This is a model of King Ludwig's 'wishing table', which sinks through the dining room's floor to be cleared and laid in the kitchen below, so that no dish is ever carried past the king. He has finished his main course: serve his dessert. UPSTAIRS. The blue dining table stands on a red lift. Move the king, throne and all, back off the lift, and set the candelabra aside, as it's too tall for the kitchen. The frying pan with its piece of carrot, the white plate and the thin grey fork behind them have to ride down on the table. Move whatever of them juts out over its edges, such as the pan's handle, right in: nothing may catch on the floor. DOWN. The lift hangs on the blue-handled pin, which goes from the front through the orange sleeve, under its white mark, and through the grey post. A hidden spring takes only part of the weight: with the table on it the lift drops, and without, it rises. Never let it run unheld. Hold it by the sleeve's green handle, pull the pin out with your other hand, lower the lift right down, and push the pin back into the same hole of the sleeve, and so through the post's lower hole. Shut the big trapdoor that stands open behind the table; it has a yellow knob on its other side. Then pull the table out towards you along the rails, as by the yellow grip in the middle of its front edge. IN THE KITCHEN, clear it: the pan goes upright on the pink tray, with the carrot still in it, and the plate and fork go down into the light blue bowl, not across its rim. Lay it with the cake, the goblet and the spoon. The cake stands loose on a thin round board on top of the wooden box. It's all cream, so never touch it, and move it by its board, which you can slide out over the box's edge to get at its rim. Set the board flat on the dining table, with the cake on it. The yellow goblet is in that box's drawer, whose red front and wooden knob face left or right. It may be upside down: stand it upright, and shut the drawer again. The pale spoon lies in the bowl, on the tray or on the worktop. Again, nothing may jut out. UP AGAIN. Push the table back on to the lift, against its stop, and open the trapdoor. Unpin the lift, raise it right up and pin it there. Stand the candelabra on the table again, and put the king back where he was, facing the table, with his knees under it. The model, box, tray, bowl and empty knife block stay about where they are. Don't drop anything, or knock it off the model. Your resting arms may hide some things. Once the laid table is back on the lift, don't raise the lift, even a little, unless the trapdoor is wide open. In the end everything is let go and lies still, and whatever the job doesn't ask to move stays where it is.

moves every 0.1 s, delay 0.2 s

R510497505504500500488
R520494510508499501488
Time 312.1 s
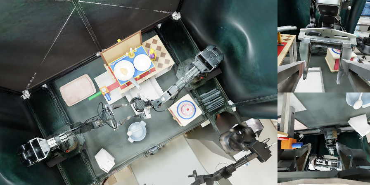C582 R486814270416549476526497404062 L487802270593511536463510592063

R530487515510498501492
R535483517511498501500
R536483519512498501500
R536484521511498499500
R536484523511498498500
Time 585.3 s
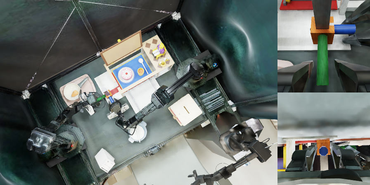C582 R454859292453540579413495450031 L435858292561571535451500587035

R499494499
R499495499
R500497499
hold
hold
hold
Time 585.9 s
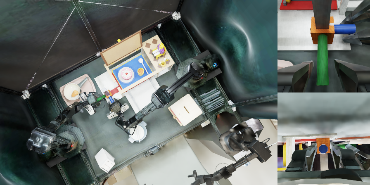C582 R454858292452540579413495450031 L435858292561571535451500587035

hold
R501501499500500500494 L500500500501500500489
R500500500500500500494 L499500500501500500489
R500501500500500500493 L500500500500500500481
L500500499500500500487
L500500499500501500493
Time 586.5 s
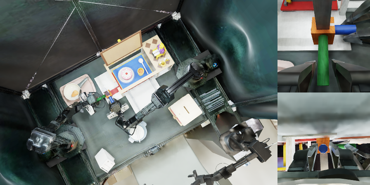C582 R454858292452540579413494450026 L435858292561571535451499587023

L500500499500501500495
L500500499500501500495
L501500499500501500495
R500501500500500500488 L501500499500501500505
R500500500500500500488
R500501500500500500492
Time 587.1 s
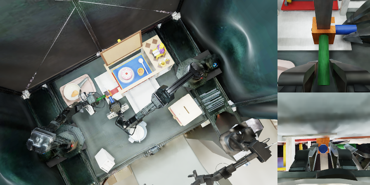C582 R454858292452540579413494450022 L435858292561571535450499587018

R500500500500500500493
R500500500500500500493
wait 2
R500501497500499500490
R501501493500498500490
R501500490500497500490
R502499487500496500490
R503499484500496500490
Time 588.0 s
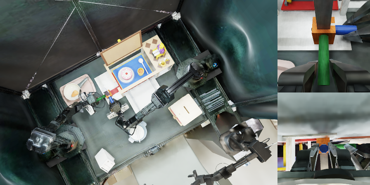C582 R454858292452539579413494450019 L435858292561571535450499587018

R505500481500496500490
R507499478500496500490
R508499477500496500490
R508500480500496500490
R508500482
R506499486
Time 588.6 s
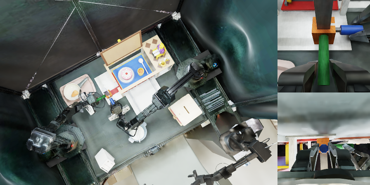C582 R456858289451539578414495449019 L435858292561571535450499587018

R507500486
R508499487500499500490
R509500487
R509499488
R505499492
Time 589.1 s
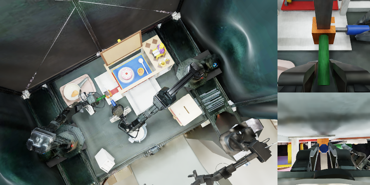C582 R458858286450539578415495448019 L435858292561571535450499587018

R503499496
R502499498
R502499498
R502499498
R502499498
R501499498
R501499498
R501499498
hold
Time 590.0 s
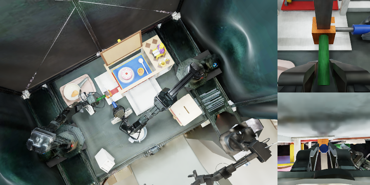C582 R459858283450539577415495448019 L435858292561571535450499587018

hold
hold
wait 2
R499497500 L501495499
R499494500 L501491498
R499487501 L500484499
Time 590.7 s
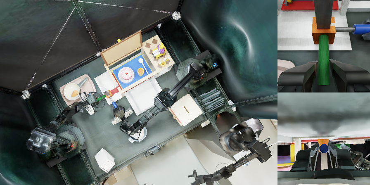C582 R460858283450539577415495447019 L435857292561571535450499587018

R499483502 L501481499
R499479503 L501476499
R499476504 L500473499
R499474504 L501471500
R499474504 L500471500
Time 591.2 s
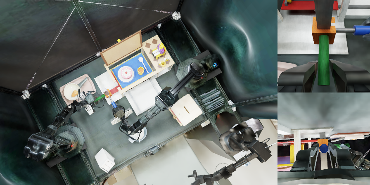C582 R460850283449539577415494447019 L435850292561571535450500587018

R498473504 L501471499
R499474503 L500471499
R499473503 L500471499
R499472503 L501470499
R498472502 L501470499
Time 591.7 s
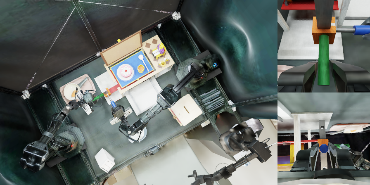C582 R460839283449539577416494447019 L435839292561571535450500586018

R498472502 L500469500
R498471502 L500469500
R497471502 L500469500
R497474502 L500472500
R497477502 L501475500
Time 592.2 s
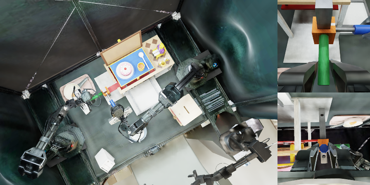C582 R460826283449539577416495447019 L435825292561571535450500587018

R497484502 L500482500
R497489502 L500487500
R497493502 L500492500
R497496502 L500494500
R497496502 L500495500
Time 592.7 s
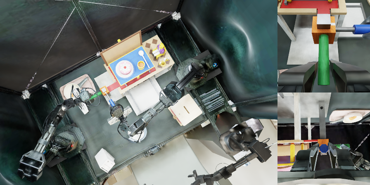C582 R460819283449540577415495447019 L435818292561571535450500587018

R497497502 L500495500
R497497502 L500496500
R498500502 L500496500
R498500502 L500496500
R498500502 L500496500
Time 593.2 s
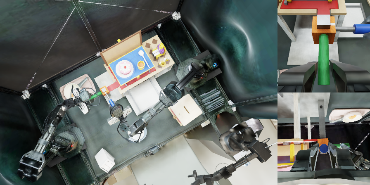C582 R460818283449540577415495447019 L435818292561571535450500587018

R498500502 L500496500
R498500502 L500497500
L500497500
R499500502 L500496500
L500497500
L500497500
L500497500
L500496500
L500497500
L500496500
L500497500
R498500503500501500490 L500497501
R497501505 L499496502
R495501509500502500490 L499497501
R496502510500503500490 L500496502
R499503509500503499490 L500497502
R499503511501504499490 L500497502
R498504515501504499490 L500497502
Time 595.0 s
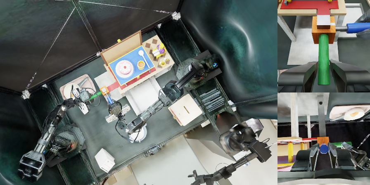C582 R458817286450539577414493449019 L435818292561571535450500587018

R496504519501505499490 L500496502
R494504523501505499490 L500497502
R493503525501506499490 L500497502
R492502526501506500490 L500496502
R491503529501506500490 L500497502
R490503530501506499490 L500496502
R488504533501506499490 L500497502
R487503534501506499490 L500496502
R486504535501506499490 L500496502
R486504535501506500490 L500497502
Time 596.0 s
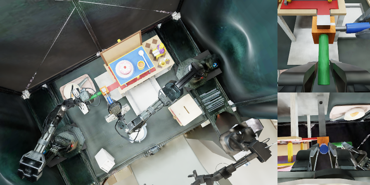C582 R457817286451539578414494449019 L435818292561571535450500587018

R487504534500506500490 L500496502
R487503534501507500490 L500497502
R488503534501506500490 L500497502
R488504534501506500490 L501496502
R488503534501506500490 L500497501
R488504534501507500490 L500497501
R488503534501506500490 L501497501
R493504520500504500490 L500497501501501500519
R499504506500502499490 L500497502501500500519
R501505499500500499490 L501496503501500500512
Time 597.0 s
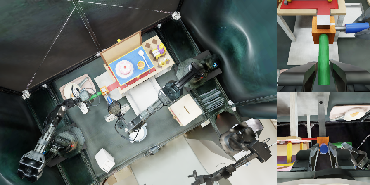C582 R457817287450540577415494448019 L435818291561572534451500587021

R501504500500501499514 L500497504
R500504501500501500511 L501496504
R500505501500500500508 L501496504
R503508496 L501497503
R505508491 L501499502
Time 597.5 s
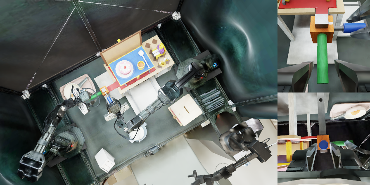C582 R456816289451539578414493450029 L434818291561572534452499588035

R506507491 L500499502
R511505481500498499500
R517502472502496499500
R519501468502496500500
R519501468501496500500
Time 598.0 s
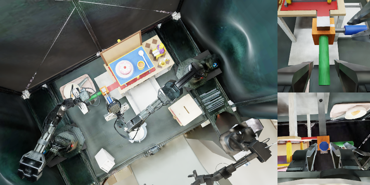C582 R457817287451539578414494449029 L435817292561572535452499587035

R512503480501497500478
R506503491500499500478
R501503499500500500488
R500503501
R500503501
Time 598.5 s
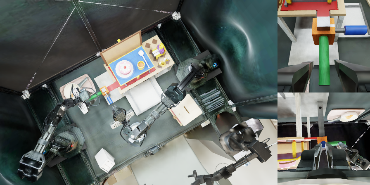C582 R463816277447538576417494445006 L435817292561572535451499587035

R500503501
R500503501
R498502504
R494502509500502499500
R492501513
R491501516500503500500
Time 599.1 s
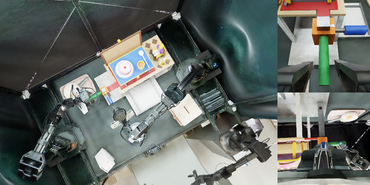C582 R463817278447538576417494445005 L435817292561572534451499587035

R491500517501503500500
R492499516501503500500
R493499515501503500500
R492498517501503500500
R491499518501503500500
